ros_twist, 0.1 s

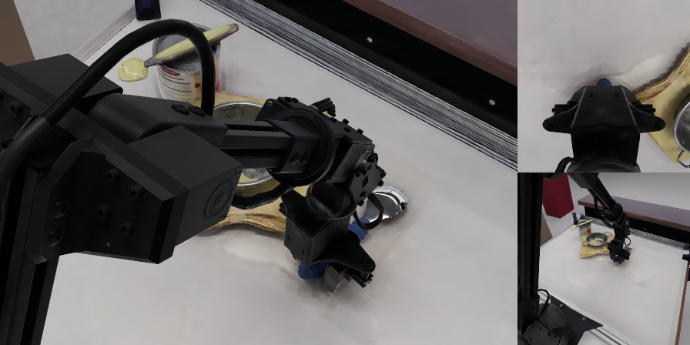R 334 -21 13, -2 1 -100, 22 97 1, 35. Camera 26 -170 621, 47 33 -82, 57 -82 0

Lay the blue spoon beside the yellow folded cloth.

twist: {linear: {x: -0.008, y: 0.012, z: 0.115}, angular: {x: 0.00, y: -0.03, z: 0.00}}
gripper: {position: 0.035}
